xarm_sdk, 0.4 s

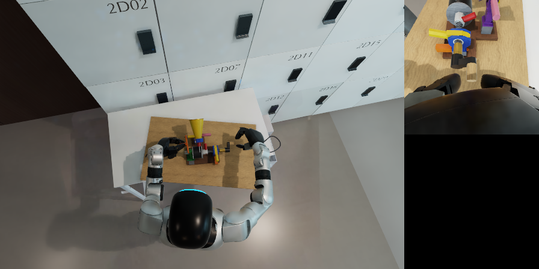R 383 -169 104, -8 70 -71, 98 17 6, 26, tips -27 68 135, -27 100 127, -55 42 57. L 344 80 114, 27 -96 1, 72 20 -67, 14, tips 24 71 127, 29 94 125, 56 43 50. Camera -14 -21 1181, 36 2 -93, 8 -100 1
right.set_servo_cartesian([383.1, -168.9, 103.8, 175.1, -44.9, 103.1])
right.set_gripper_position(229)
right.move_thumb(-26.9, 68.4, 135.1)
right.move_index(-27.1, 100.4, 127.0)
right.move_middle(-55.4, 41.8, 56.7)
left.set_servo_cartesian([344.3, 80.5, 114.0, -89.0, 48.2, -163.4])
left.set_gripper_position(123)
left.move_thumb(24.4, 70.8, 126.7)
left.move_index(29.3, 93.8, 125.1)
left.move_middle(56.3, 42.6, 50.0)

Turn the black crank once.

right.set_servo_cartesian([383.1, -169.2, 103.8, 175.1, -44.9, 103.0])
right.set_gripper_position(285)
right.move_thumb(-26.8, 69.1, 135.0)
right.move_index(-27.0, 100.1, 126.9)
left.set_servo_cartesian([344.5, 75.3, 114.3, -91.7, 48.3, -170.1])
left.set_gripper_position(0)
left.move_index(29.3, 93.9, 125.1)
